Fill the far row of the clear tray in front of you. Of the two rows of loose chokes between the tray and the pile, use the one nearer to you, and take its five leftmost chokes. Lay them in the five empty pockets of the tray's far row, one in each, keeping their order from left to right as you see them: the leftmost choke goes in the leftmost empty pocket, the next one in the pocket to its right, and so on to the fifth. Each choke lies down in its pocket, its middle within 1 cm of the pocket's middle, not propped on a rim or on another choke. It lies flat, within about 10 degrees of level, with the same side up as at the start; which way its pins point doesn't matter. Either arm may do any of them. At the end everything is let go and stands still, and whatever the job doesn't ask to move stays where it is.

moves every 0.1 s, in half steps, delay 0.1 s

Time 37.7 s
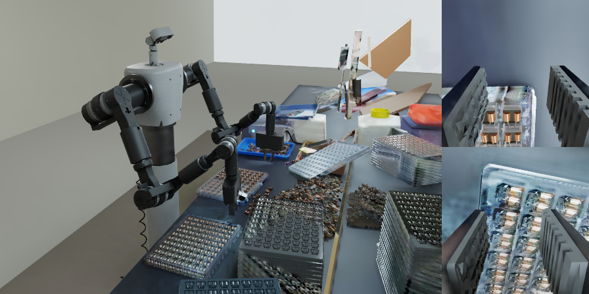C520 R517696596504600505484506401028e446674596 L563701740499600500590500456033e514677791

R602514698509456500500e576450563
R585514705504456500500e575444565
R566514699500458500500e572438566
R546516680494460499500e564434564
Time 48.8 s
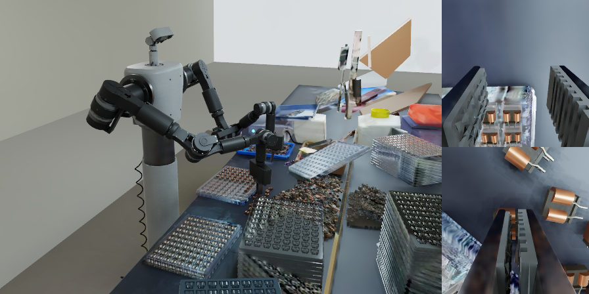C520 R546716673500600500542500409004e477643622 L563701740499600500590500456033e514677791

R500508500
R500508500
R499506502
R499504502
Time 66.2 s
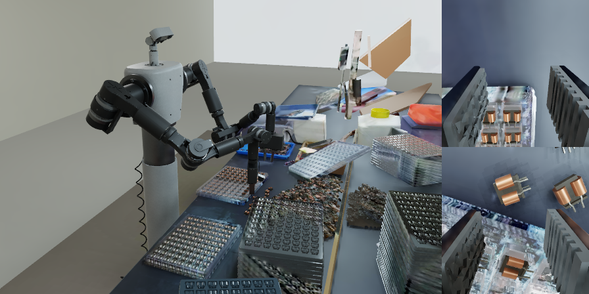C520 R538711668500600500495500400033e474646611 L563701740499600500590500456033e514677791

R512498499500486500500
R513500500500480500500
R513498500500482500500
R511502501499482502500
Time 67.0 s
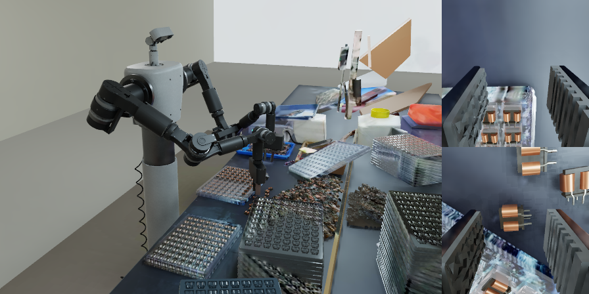C520 R543712668500600500522500402033e476642613 L563701740499600500590500456033e514677791

R502506501500496500500
R498506499
R498506499499498502500
R500506500
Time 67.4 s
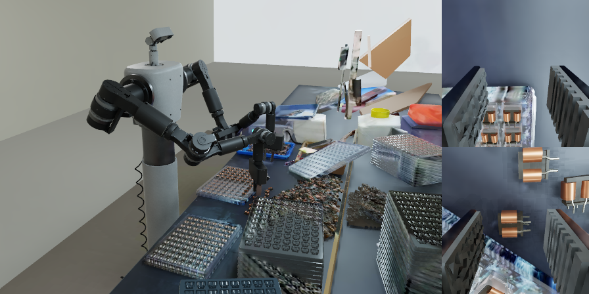C520 R543713668501600500525500403033e476642613 L563701740499600500590500456033e514677791

R499506502500496500500
R499504502
R500504500
R500504500
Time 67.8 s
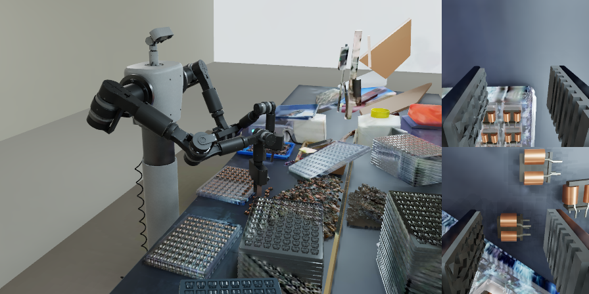C520 R544713668501600500527500404033e476642614 L563701740499600500590500456033e514677791

R498504499
R498504499
R500504500
R500504500
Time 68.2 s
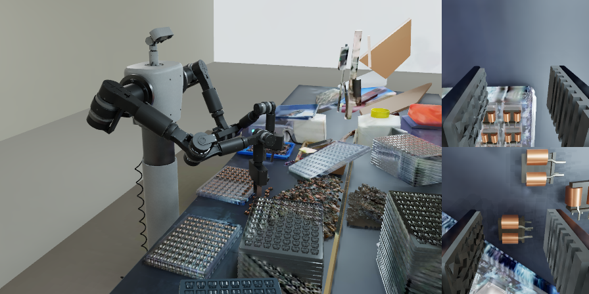C520 R544714668501600500527500404033e476643614 L563701740499600500590500456033e514677791

R497506501
R497506501
R500504500
R500502500
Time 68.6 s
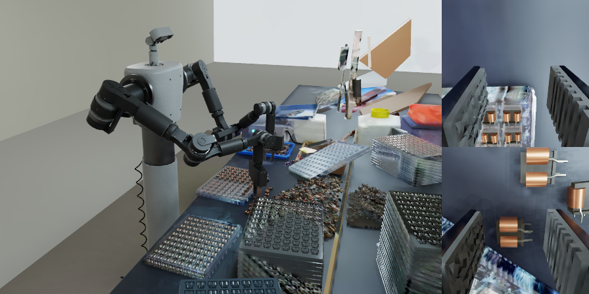C520 R543715668501600500527500404033e476643614 L563701740499600500590500456033e514677791

hold
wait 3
R500504500
R499508502
R499510502
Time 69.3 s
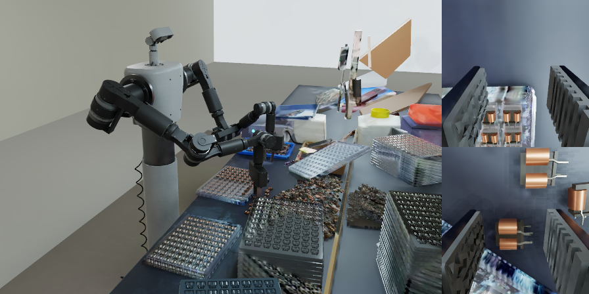C520 R543716668501600500527500404033e476643614 L563701740499600500590500456033e514677791

R500510500
R500510500
R500510500
R498506499499500502481
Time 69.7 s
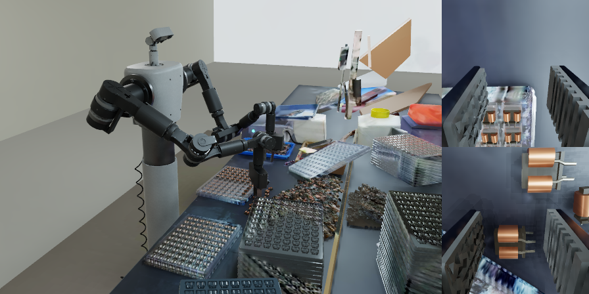C520 R544718668501600500527500404033e476644615 L563701740499600500590500456033e514677791

R498502499500500500481
R500500500500500500493
R500500500500500500495
R500500500500500500495
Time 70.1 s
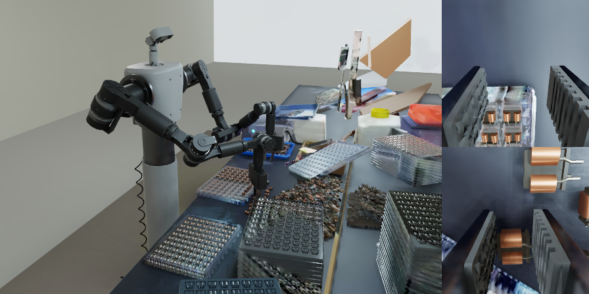C520 R543719668500600500527500404020e476644615 L563701740499600500590500456033e514677791

R500500500500500500495
R500494500500502500505
R500488500
R502486501
R500486500
R500486500
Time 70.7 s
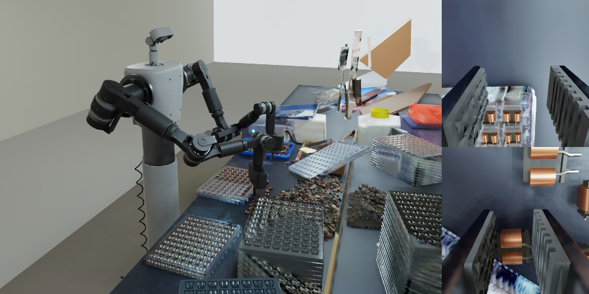C520 R543718668500600499527499404020e476644615 L563701740499600500590500456033e514677791

R503484499
R501482498
R501480498
R503480499
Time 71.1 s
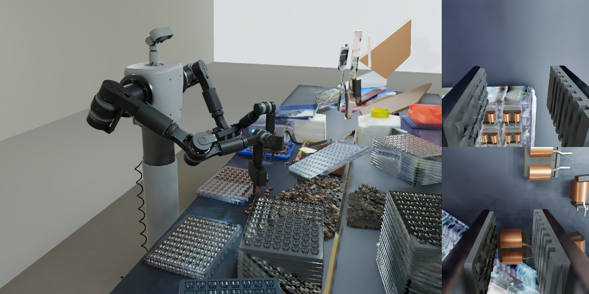C520 R542714668500600499527499404020e476643614 L563701740499600500590500456033e514677791

R503480499
R500480500
R500480500
R503488499
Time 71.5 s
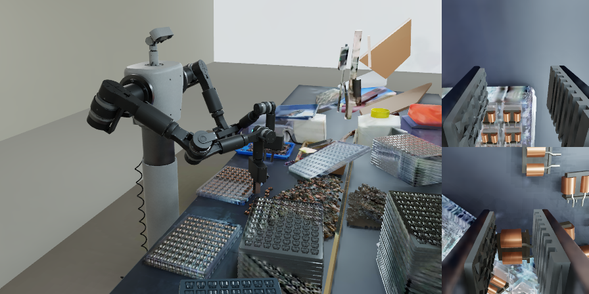C520 R542710668500600499527499404020e477641614 L563701740499600500590500456033e514677791

R503496499
hold
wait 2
R498500499500502500500e499502497
R493500497500510500500e495506491
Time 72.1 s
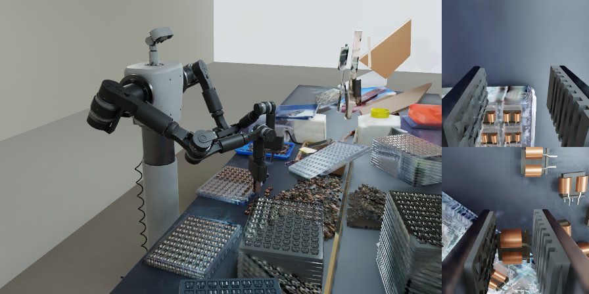C520 R543709668500600499526499403020e477641613 L563701740499600500590500456033e514677791

R486502493500520500500e492512485
R479504488500530500500e487518476
R472506484500536500500e483522472
R467506482502540501500e480524468
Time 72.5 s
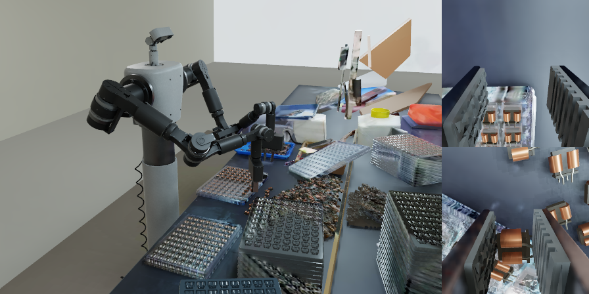C520 R540709666500600499508499400020e475643610 L563701740499600500590500456033e514677791

R465506481502542501500e477526465
R464506478500542500500e476524466
R463506480500540500500e476524466
R466506483500536500500e478522472
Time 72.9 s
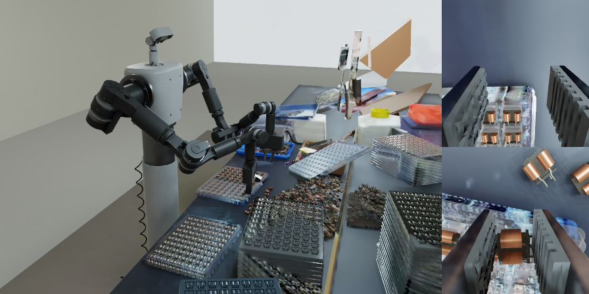C520 R532709663500600500475500403020e471647604 L563701740499600500590500456033e514677791

R470506483498530499500e481518475
R477504487498522499500e485512481
R486502493500512500500e491508487
R495500497e495504493
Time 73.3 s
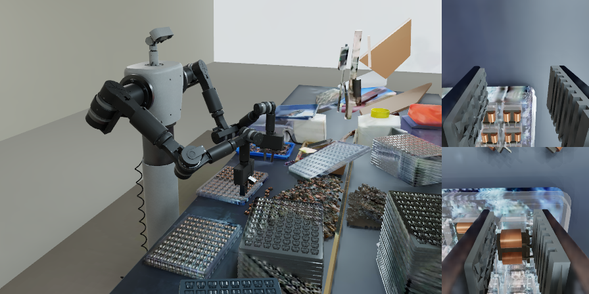C520 R527710660500600500456500410020e468651599 L563701740499600500590500456033e514677791

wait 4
R498502499
R498506499
R501506498501502498500
R501504498
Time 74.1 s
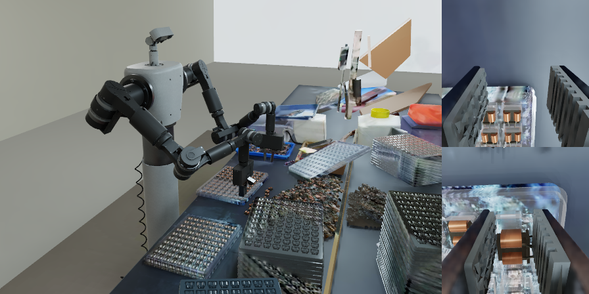C520 R526711660500600500455500411020e467651599 L563701740499600500590500456033e514677791

R498504499
R500504500
R500506500
R500506500
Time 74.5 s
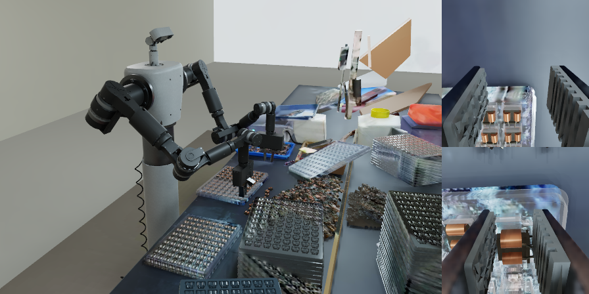C520 R526711660501600500455501411020e467652598 L563701740499600500590500456033e514677791

R500504500
R500504500
R499504502
R499506502
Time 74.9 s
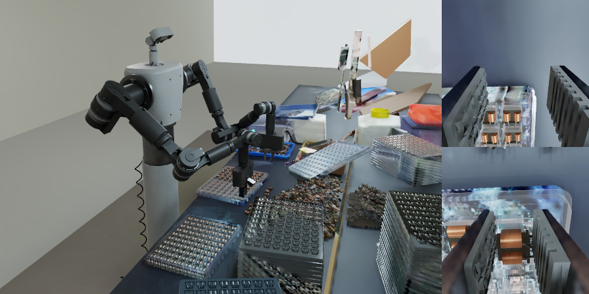C520 R526712660501600501455501411020e467652598 L563701740499600500590500456033e514677791

hold
hold
hold
hold
R500498500499500502514
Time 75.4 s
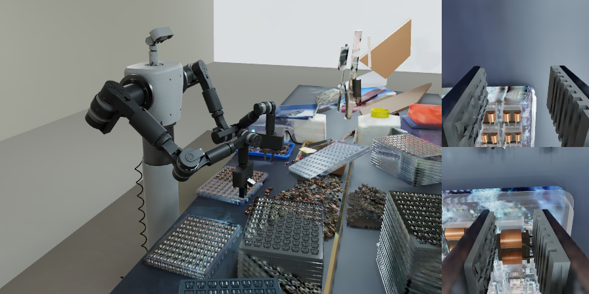C520 R526712660501600501455501411020e466652598 L563701740499600500590500456033e514677791

R500498500499500502513
R500490500
R500480500
R501474498
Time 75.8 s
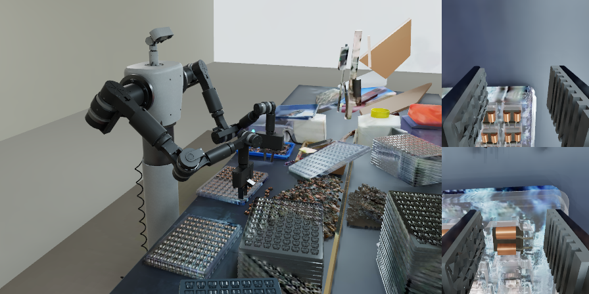C520 R526713659500600500454500411033e467652598 L563701740499600500590500456033e514677791

R500474500
R502476501
R503476499
R503476499
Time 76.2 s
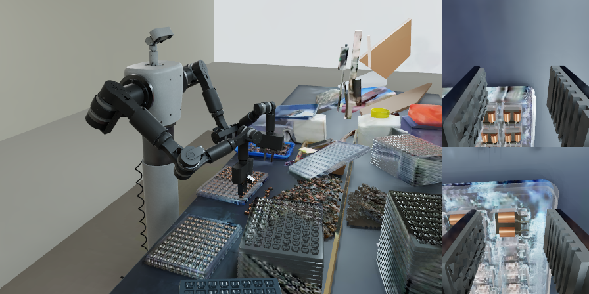C520 R526708659500600500455500411033e468650598 L563701740499600500590500456033e514677791

R500474500
R500474500
R503476499
R502486501
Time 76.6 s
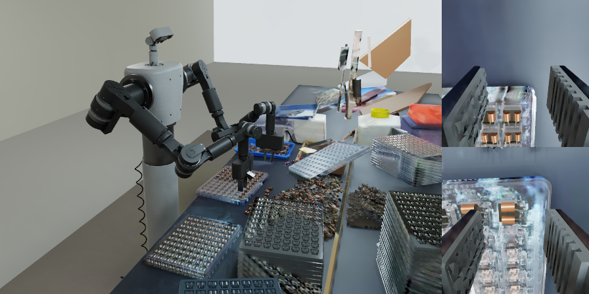C520 R526703659500600500455500411033e469649598 L563701740499600500590500456033e514677791

R502494501
hold
hold
hold
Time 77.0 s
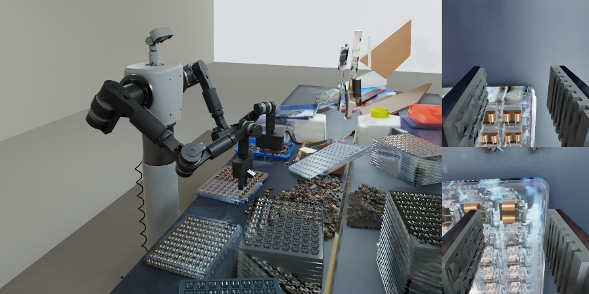C520 R526702659500600500454500411033e469648598 L563701740499600500590500456033e514677791

hold
hold
hold
hold
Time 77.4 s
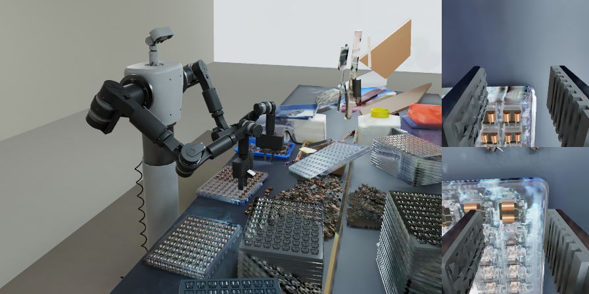C520 R526701659500600499455500411033e469648598 L563701740499600500590500456033e514677791

hold
hold
hold
hold
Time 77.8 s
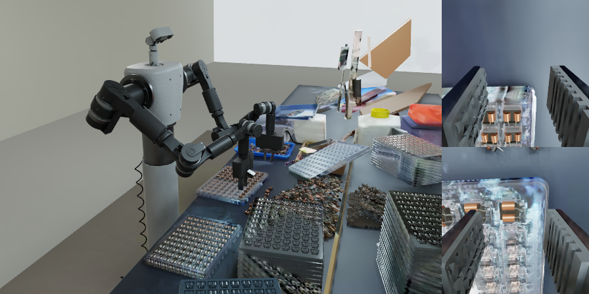C520 R526701659500600500455500411033e469648598 L563701740499600500590500456033e514677791

hold
hold
hold
hold
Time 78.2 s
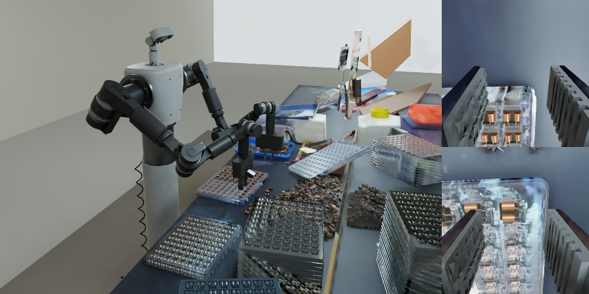C520 R526701659500600500455500411033e469648598 L563701740499600500590500456033e514677791

done
